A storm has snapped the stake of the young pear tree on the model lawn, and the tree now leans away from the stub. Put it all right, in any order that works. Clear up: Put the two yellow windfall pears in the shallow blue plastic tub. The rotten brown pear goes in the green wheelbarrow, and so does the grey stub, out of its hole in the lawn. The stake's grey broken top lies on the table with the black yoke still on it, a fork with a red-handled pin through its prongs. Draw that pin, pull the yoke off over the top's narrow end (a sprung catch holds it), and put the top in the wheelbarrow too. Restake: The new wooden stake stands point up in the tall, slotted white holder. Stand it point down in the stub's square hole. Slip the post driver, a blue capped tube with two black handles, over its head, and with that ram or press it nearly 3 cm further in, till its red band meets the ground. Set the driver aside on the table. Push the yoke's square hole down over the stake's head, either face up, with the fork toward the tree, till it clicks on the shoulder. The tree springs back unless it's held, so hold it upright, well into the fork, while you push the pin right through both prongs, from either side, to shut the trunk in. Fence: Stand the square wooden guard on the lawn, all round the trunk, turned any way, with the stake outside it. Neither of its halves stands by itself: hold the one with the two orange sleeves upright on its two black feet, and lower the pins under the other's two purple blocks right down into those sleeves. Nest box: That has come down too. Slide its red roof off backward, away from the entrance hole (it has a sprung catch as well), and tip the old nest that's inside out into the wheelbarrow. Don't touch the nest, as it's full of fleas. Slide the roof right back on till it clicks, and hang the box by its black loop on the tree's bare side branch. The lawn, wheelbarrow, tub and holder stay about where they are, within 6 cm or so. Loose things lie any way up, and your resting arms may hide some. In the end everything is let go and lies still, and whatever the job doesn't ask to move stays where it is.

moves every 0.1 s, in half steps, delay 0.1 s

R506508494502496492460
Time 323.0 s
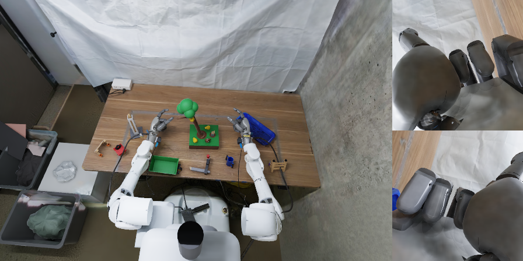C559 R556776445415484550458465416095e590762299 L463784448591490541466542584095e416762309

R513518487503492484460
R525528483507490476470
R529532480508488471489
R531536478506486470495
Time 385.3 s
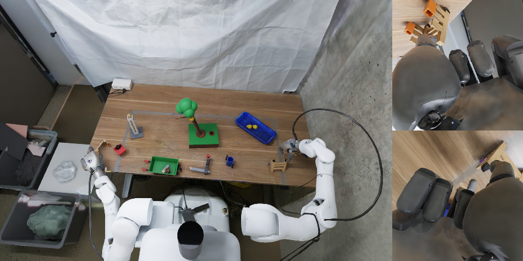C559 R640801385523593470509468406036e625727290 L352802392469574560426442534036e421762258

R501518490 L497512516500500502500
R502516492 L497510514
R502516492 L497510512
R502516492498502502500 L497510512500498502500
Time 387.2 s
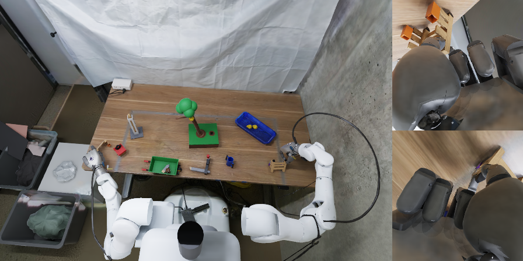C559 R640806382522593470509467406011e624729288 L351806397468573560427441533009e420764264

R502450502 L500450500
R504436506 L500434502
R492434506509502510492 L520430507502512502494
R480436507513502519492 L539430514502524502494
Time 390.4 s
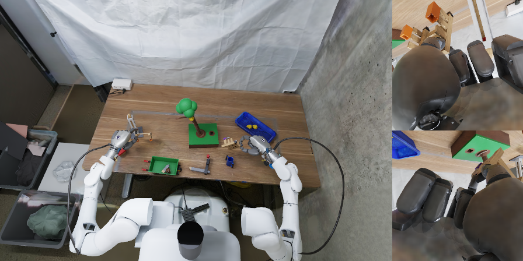C559 R566773392435573522498527404011e599758263 L416781411533575557487444581009e394746268

R424484506513502523492 L571528512500520500494
R452490503509502514492 L545514509500512500494
R452488503507500516492e478510495 L545514509500512498494
R442484509511502519492e470514498 L557520511500516500494
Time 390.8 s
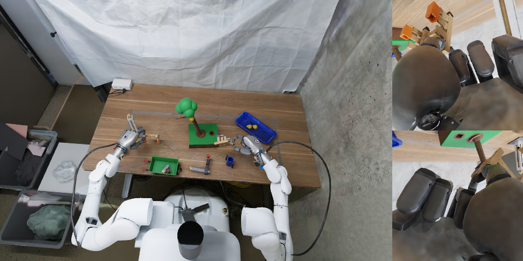C559 R555770393427562528493533406011e591762262 L427785412539575553495444583009e394748274

R424488508511502523492 L571528512500520500494
R450494503507500514492 L545514509502512498494
R458494504509500514492 L543514510502512498494
R454492509511504519492 L555522511500516500494
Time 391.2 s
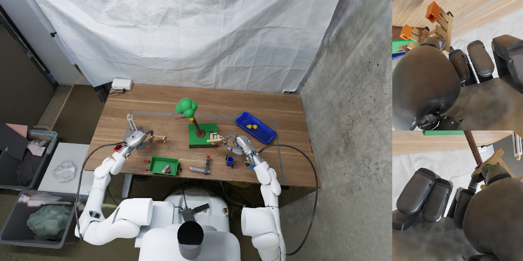C559 R544768394421551533487538409011e585765262 L437790413545575549503444583009e394749281

R436496508511502523492 L571526512500520500494
R458498504507500516492 L545512511502512498494
R470504506509502516492 L545514511502510498494
R474508507513504519492 L551520511500512500494
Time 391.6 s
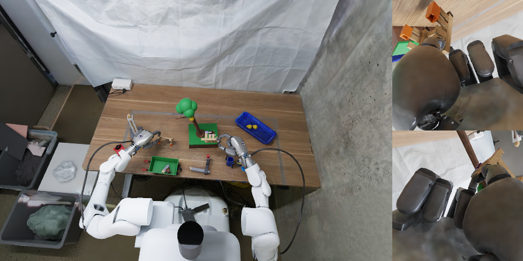C559 R535768395416539537481542412011e578768263 L447795415549575544512444582009e396751289

R466518504511502519492 L557520511500516498494
R478512505507500514492 L539510512502510498494
R482506505507500512492 L523516511500506498494
R486504507507502512492 L518520505
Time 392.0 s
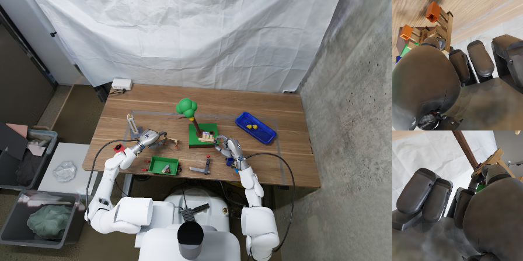C559 R530771396412526541474546415011e573770266 L456799416553575540518445581009e399753296

R484508505505502510492 L514520505500504500494
R488506505504500508492 L512514503
R492502502504500506492 L506508506
R498500504 L504508504
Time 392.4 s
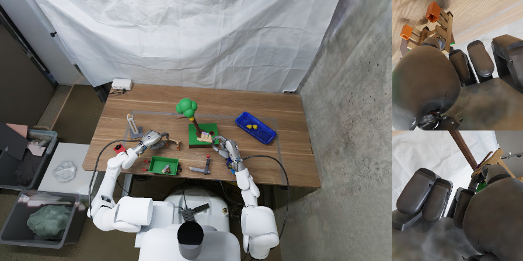C559 R527772396411519542470547417011e570770269 L458804416554575538520445581009e400754299

L504510504
R502496502 L502512502
R502496502 L502510502
R502496502 L502506502
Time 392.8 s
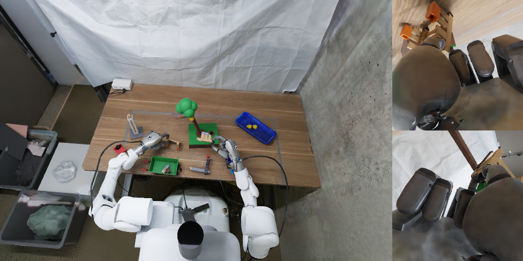C559 R527773397411518542470547417011e570770269 L458806416554575538520445581009e401754300

L502504502
hold
hold
hold
L500502500500500500522
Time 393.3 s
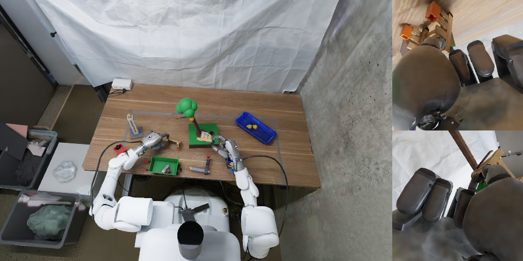C559 R527772397411518542470547417011e570770270 L458806417554575538519444581009e401754300

L500504500500500500522
L492490494500500500515
L485474491
L471462486500500500507
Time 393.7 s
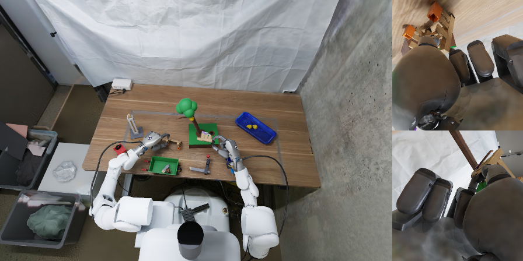C559 R527772397411518542470547417011e570770270 L458806416554575538519445581026e401754299

L465458482498500498507
L455456485491496488500
L451460489485494481500
L446468493479492477500
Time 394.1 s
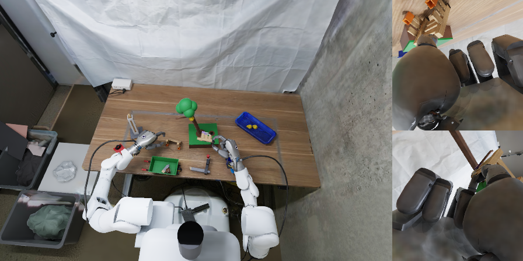C559 R527772397411518542470547417011e570770270 L451797413559573535515448584032e397751296

L442470497477490475500
L456474495477490475500
L469478492476492473500
L497484488476492473500
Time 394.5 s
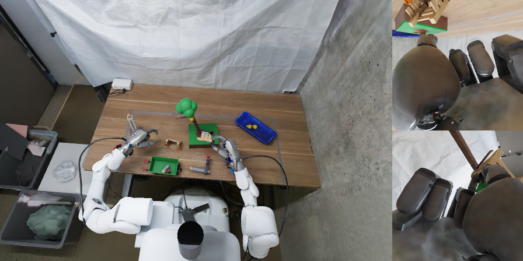C559 R527772397411518542470547417011e570770270 L442790412570565528500461592032e394749294

L517490487474492473500
L533492480474494473500
L537492482476492473500
L539490482476492473500
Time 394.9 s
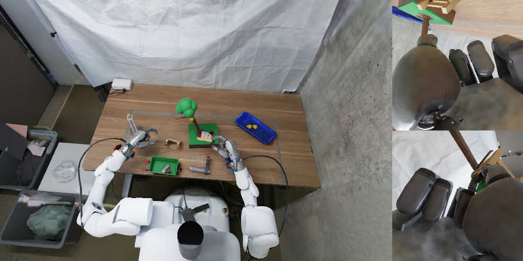C559 R527772397411518542470547417011e570770270 L445787410581554522488479597032e394749289

L539488482476492471500
L537486482476492471500
L537488482474492471500
L537486484476492471500
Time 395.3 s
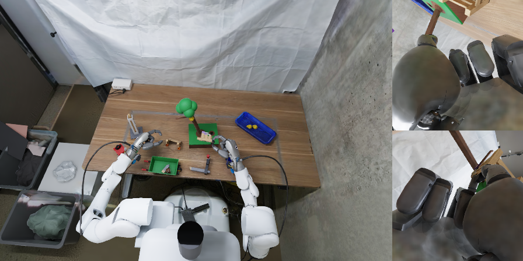C559 R527772397411518542470547417011e570770270 L452785408590540519479500598032e395750282

L537484484476492471500
L537484484476492471500e500496472
L537484484476492473500
L537486484476494473500
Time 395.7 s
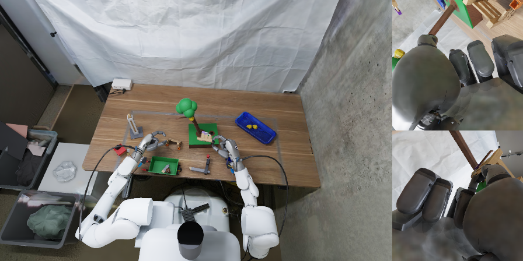C559 R527772397411518542470547417011e570770270 L459781405595524520475521594032e396750276

L537484482476494471500
L537484484476492471500
L537484484476492471500
L537482486476492471500
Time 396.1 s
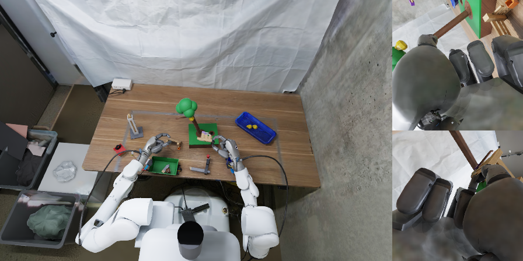C559 R527772397411518542470547417011e570770270 L466779402597507522477543587032e397750271

L535484486476492471500
L537484484476492471500
L537484484476492471500
L537482486476492471500
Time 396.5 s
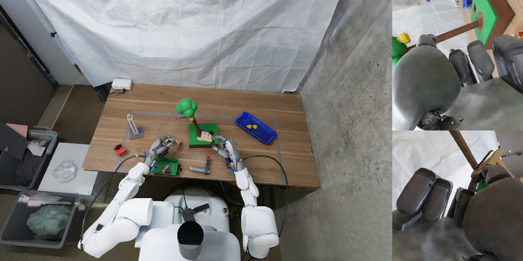C559 R527772397411518542470547417011e570770270 L472776400595491529482561577032e400752266

L537482486476492473500
L539486486476492473500
L543488485476492471500
L557498487476492471500
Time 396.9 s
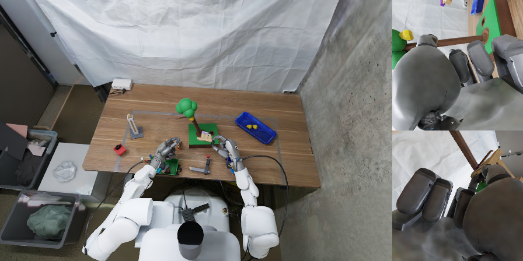C559 R527772397411518542470547417011e570770270 L480773398590478537492576564032e405755263

L569506488476492471500
L550506493485496481500
L544504495489498485500
L540508498489496487500
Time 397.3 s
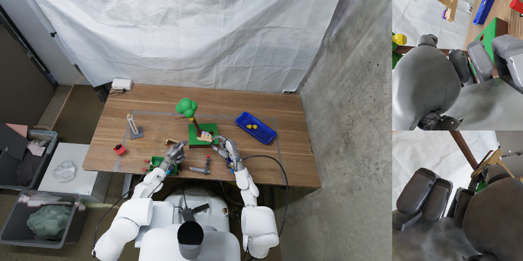C559 R527772397411518542470547417011e570770270 L490775396584469545503585553032e413759261

L544510495487496485500
L536510496489496489500
L522506499494498492500
L518504499496500494500
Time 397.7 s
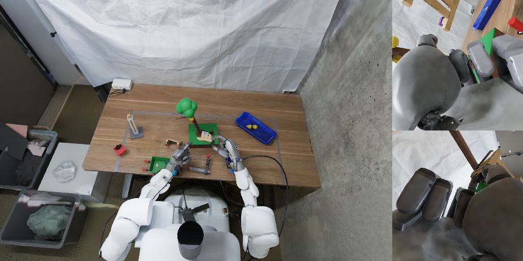C559 R527772397411518542470547417011e570770270 L497776395580466550509588547032e419762260

L514504501496498494500
L516504499494498494500
L516504499494498494500
L514504499496498494500
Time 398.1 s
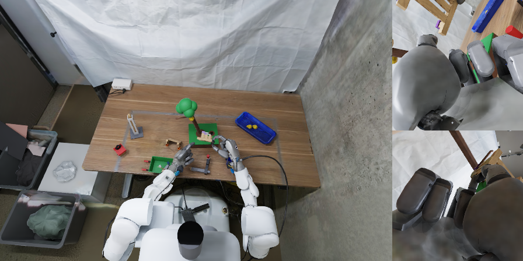C559 R527772397411518542470547417011e570770270 L500777395578464552512589544032e422763260

L516504499496498494500
L512504499
L506500500
hold
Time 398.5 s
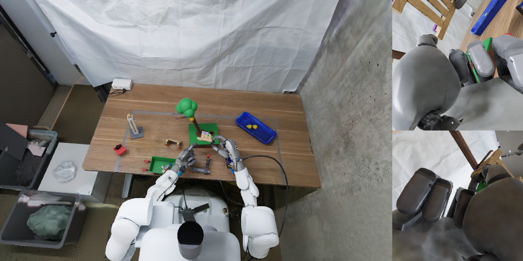C559 R527772397411518542470547417011e570770270 L503778394576463553514590541032e424764260

L496500502
L496500502
hold
L507496510
L517490515500502500500
L525486517
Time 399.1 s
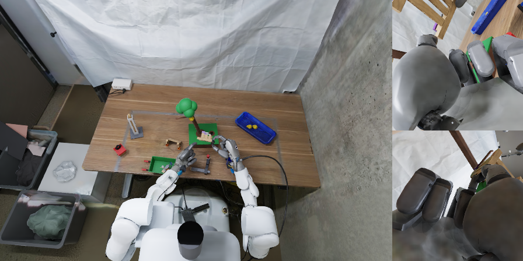C559 R527772397411518542470547417011e570770270 L503777396576464554514590541032e425764261

L525488517
L521490513500504500500
L517492509
L513494509
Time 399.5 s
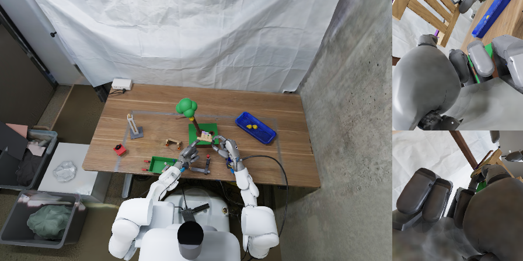C559 R527772397411518542470547417011e570770270 L507775398577463552515590541032e427766265

L514496507
L514494507
L514494507
L510496505
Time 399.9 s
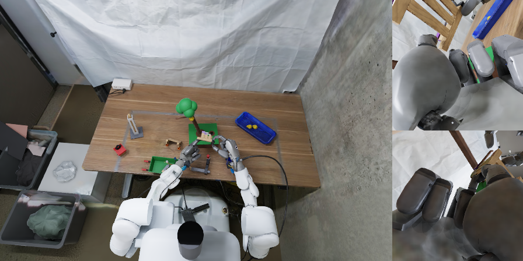C559 R527772397411518542470547417011e570770270 L509774400577464552515590541032e428767267

L506498500
L504502498
L504502498500502500467
L502502498500502500467
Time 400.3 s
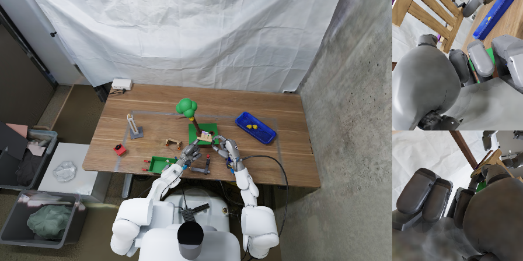C559 R527772397411518542470547417011e570770270 L510773401577463552515590541021e428767268

L502502498500502500493
L502500498500502500493
L502502500500502500493
hold
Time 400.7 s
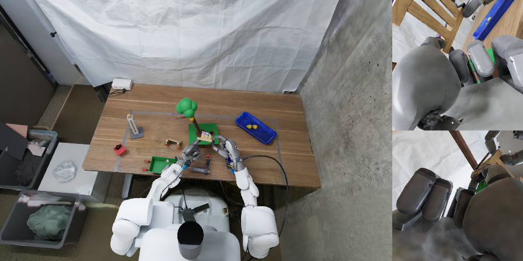C559 R527772397411518542470547417011e570770270 L510773401578463551515590541010e428767268

hold
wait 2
R498500500500500500528
R500498500500500500528
R508490492500500500519
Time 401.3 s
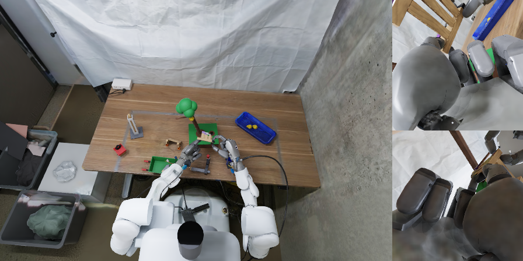C559 R527772397411518542470547417022e570770269 L510774401578463551515590541010e428767269

R513484485
R523480477
R529480474
R527480474 L475488509504500506493
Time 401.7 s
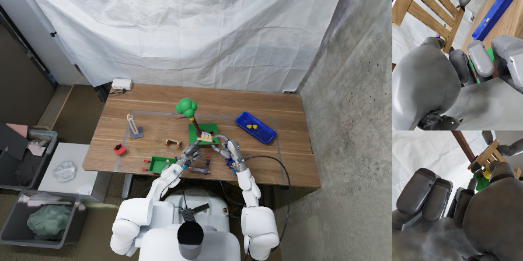C559 R530768394411518542470547417033e571770266 L511774400578463551515590541010e427767269

R523484477 L453478517509502512493
R505488484502496494500 L433470524513502517493
R489492489503492488500 L429466526515502519493
R484492493503492486500 L433468526513502519493
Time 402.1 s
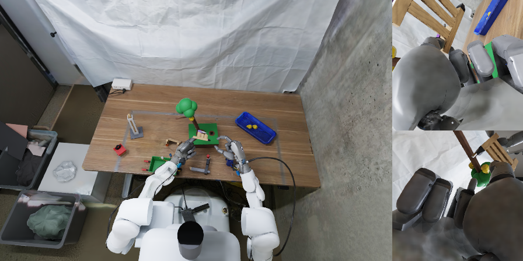C559 R532765390411520541472548417033e574769262 L502771403582467547509589546010e421765271

R478486493505490482500 L433468526513502517493
R473486492505488476500 L431468526515502519493
R473484492507488476500 L433470526513502517493
R471482492507488478500 L435470526513502517493
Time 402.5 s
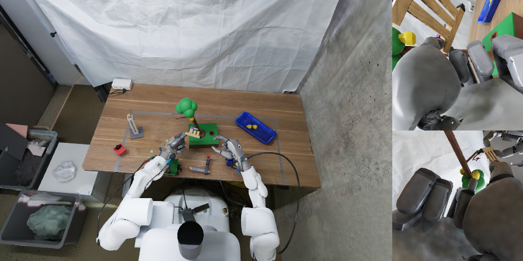C559 R527763389411531535486553417033e577768263 L490765407587474543499585553010e411762274

R469484492507488476500 L431468526513502519493
R469484492507488478500 L433470526513502519493
R469484492507486478500 L433472526513502519493
R469484492507486476500 L431474526513502519493
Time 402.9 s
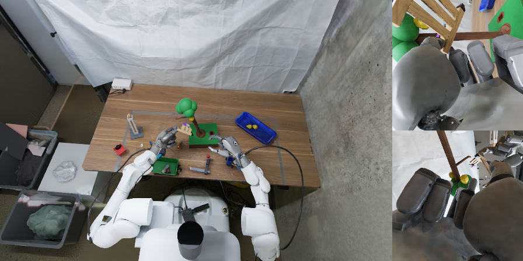C559 R522760387415543529501558418033e581767266 L478760412590481538491579560010e403757277

R471482492507488478500 L431476526511502517493
R469482492507488478500 L429482526511502517493
R467484492507486476500 L425486526513502519493
R469482492507486478500 L429488526513502519493
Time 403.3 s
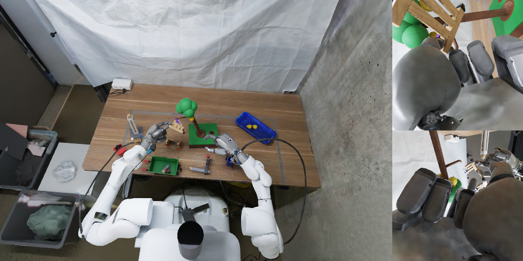C559 R516757385420556524518559421033e586766270 L466756416593490534483572567010e396751280

R469480492507488478500 L429492526511502519493
R467482490507488476500 L425494526513502519493
R467482490507486478500 L427494526513500517493
R468486494507486478500 L427494526511500517493
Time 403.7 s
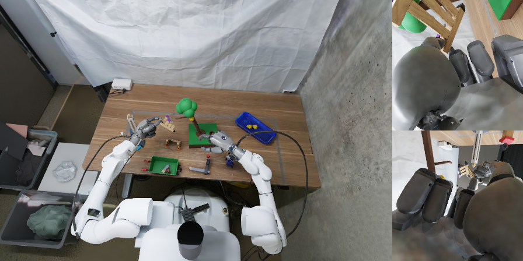C559 R510755383428567519534558426033e590765276 L453754421595499531476563574010e391745282

R468490498507486476500 L427494526511502519493
R470490498507488478500 L427492526513502519493
R471508510507488478500 L427492526513502517493
R467526518507486476500 L425492526513502519493
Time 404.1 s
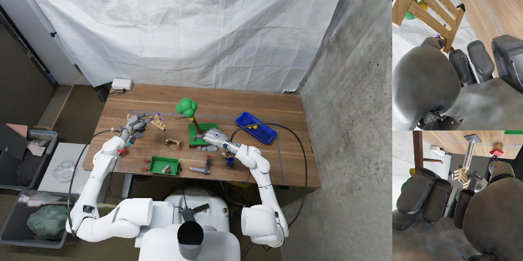C559 R504754383438577516549554431033e592763285 L440754425595509529470553579010e387741284

R469532522507486478500 L428492528513502517493
R467538526509486475500 L437490526511502515493
R466550532508486473500 L443494521511502513493
R471540526505488478500e500480564 L457494517509500512493
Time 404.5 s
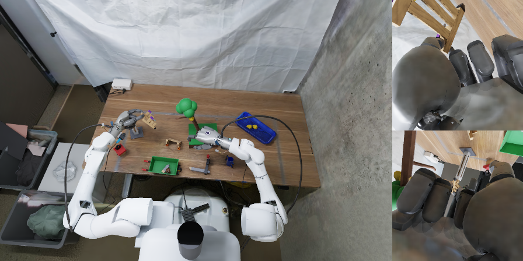C559 R498762387451586515564547439033e592761297 L427753429594518528467543584010e385738288

R469538526505486478500e494478566 L476498509
R468548532506484474500 L494498502
R470542528507488478500
R466536528507488480500
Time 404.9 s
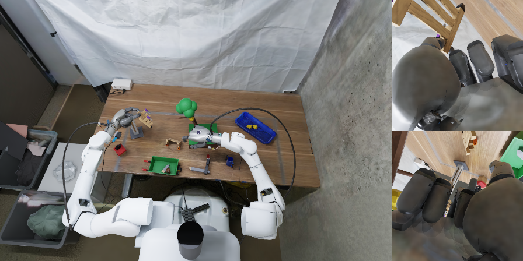C559 R493771393465592514576537446033e590757310 L423752431593521529465540585010e385737289

R464546528507484476500
R469540526505486480500
R467536526505486480500
R464546530507486476500
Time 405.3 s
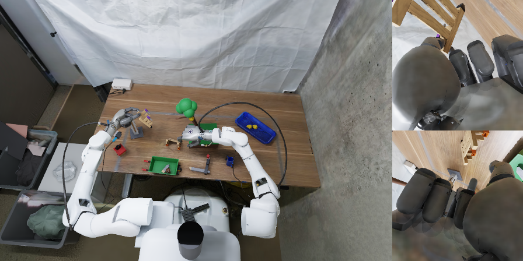C559 R487780398477596515585527455033e585753321 L423752431593521529465539585010e385737289

R465538524507488478500
R467532522505488482500
R471532522505488482500
R475532519503490482500
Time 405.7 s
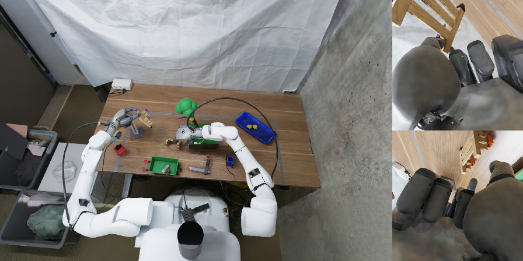C559 R481789403491598517591515463033e578749331 L423752431593521529465539585010e385737289

R477522515503490486500
R485514511504494492500
R488512509502496494500
R488514507502496494500
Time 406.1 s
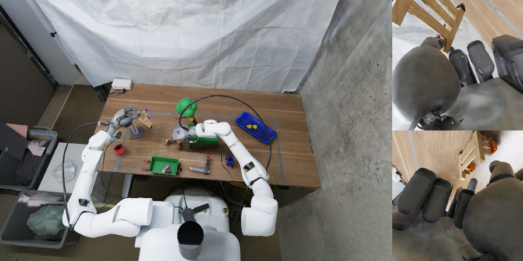C559 R478793406498598519594508467033e573745337 L423752431593521529465539585010e385737289

R488512507502496494500
R488510505502496494500
R490510505502496494500
R490512505502494494500
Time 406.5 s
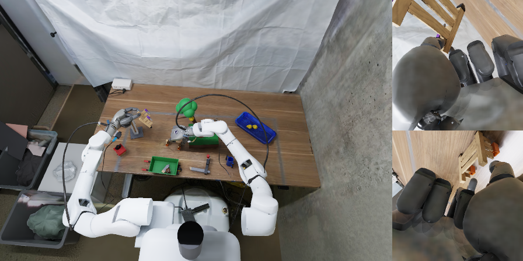C559 R477796408502598520595504469033e570743339 L423752431593521529465539585010e385737289

R490510505502496494500
R492506502
R494502498
hold
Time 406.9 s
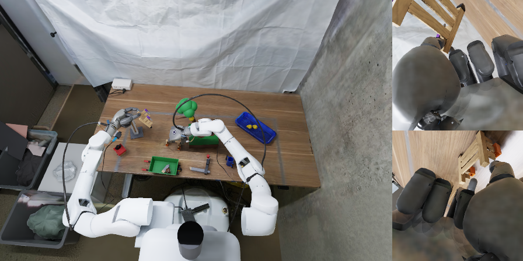C559 R475797408505598521596502471033e568741341 L423752431593521529465539585010e385737289

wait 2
R500514502
R500524506
R502530506
R500526506
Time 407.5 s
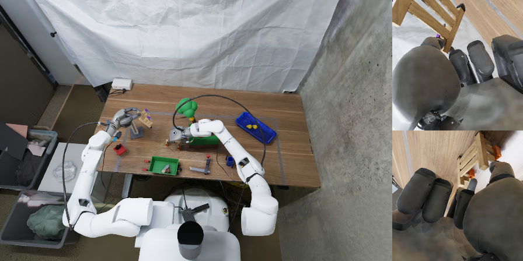C559 R475800409505598521596501471033e567741341 L423752431593521529465539585010e385737289

R500522504
R500516504
R500514504
R498512504
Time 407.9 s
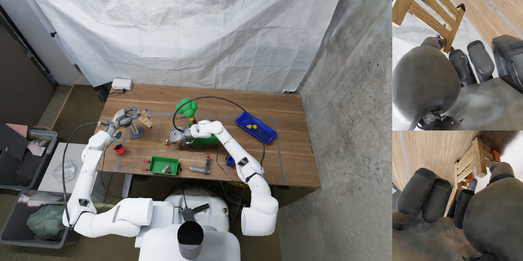C559 R476804410505598521596501471033e567741341 L423752431593521529465539585010e385737289

R498514504
R498514504500500498500
R500508502
hold
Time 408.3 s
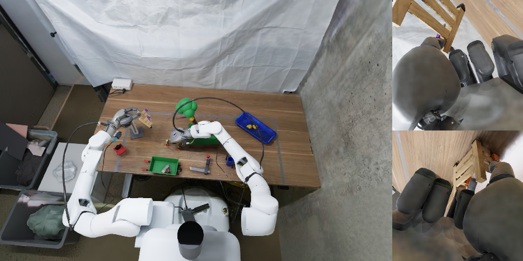C559 R476807411506598521596501471033e566741341 L423752431593521529465539585010e385737289

hold
R498500500500500500465
R498500500500500500465
R500500500500500500492
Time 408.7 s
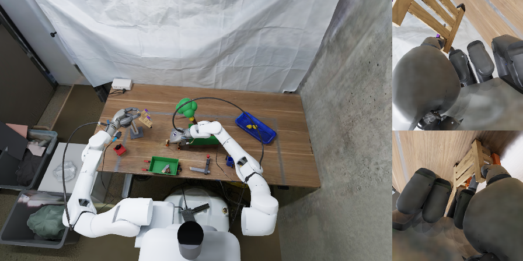C559 R475807411506598521596501471010e565740341 L423752431593521529465539585010e385737289

R502502500500500500493
R500502500500500500493
R500500498
R502502500
R500500500
R500500500
R500486500 L481498485506506506493
R500470500 L460496468513510511493
R500450498 L462506470517514517493
R502438498500502502493 L481514475519518521493
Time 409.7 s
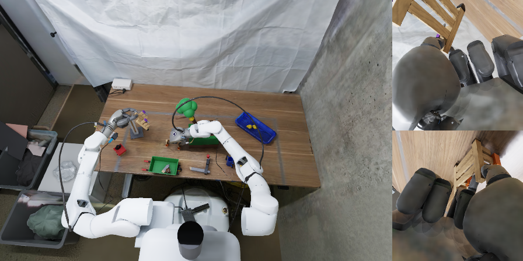C559 R475804410507598520596500471010e566741341 L419751427594525525468531589010e385737289

R507440480500510506493 L522522493517520519493
R512448459498518508493 L553526509513520517493
R509468455496514508493 L555520513509516512493
R511476451495516510493 L557516515507514510493
